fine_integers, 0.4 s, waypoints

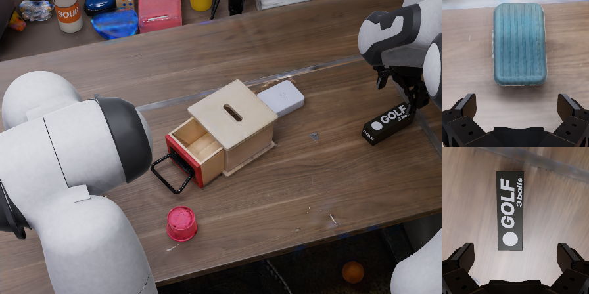R 512 -423 137, 0 1 -100, -96 -29 0, 85. L 594 331 90, 34 -3 -94, -7 -100 1, 85. Camera -278 229 1212, 58 -18 -80, -29 -96 0
51230,-42277,13666,-25191,18657,138,8492,59386,33071,8984,30729,-1089,5461,8491

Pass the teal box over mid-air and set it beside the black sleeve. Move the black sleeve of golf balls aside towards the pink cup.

52174,-43349,9969,-25223,18728,76,7000,59345,32323,2750,30831,-713,5335,8491
